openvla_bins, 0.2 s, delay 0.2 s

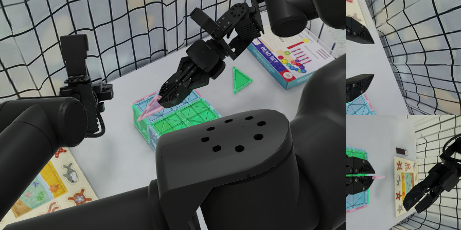R -22 -36 975, -70 70 12, -54 -64 55, 6. L -189 -54 967, -12 -18 98, 99 -12 10, 64. Camera 872, 0 -64 -77

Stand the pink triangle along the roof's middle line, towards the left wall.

128 131 132 128 128 128 0 128 128 128 128 128 128 155
